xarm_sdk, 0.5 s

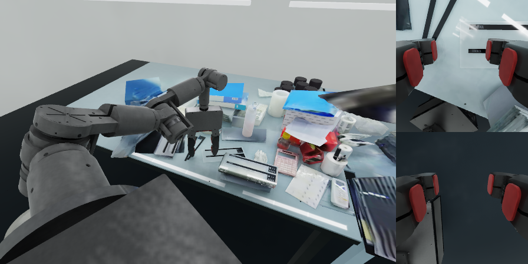R 366 -414 -126, 17 0 -99, 1 -100 0, 106. L 620 625 31, 3 2 -100, 81 -59 1, 106. Base. Head 50 39. Camera 116 47 771, 50 61 -62, 78 -63 0
right.set_servo_cartesian([366.3, -414.4, -125.7, 180.0, -9.7, 0.4])
right.set_gripper_position(850)
left.set_servo_cartesian([619.5, 624.7, 31.0, 179.6, -1.9, 53.9])
left.set_gripper_position(850)
base.move(0.0, 0.0, 0.0)
head.move(50.5, 38.6)

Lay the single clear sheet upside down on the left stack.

right.set_servo_cartesian([366.4, -415.0, -126.6, 179.9, -9.7, 0.5])
left.set_servo_cartesian([617.7, 624.8, 24.3, 180.2, -1.5, 54.0])
left.set_gripper_position(847)
base.move(0.1, 0.3, 0.0)
head.move(50.4, 38.6)
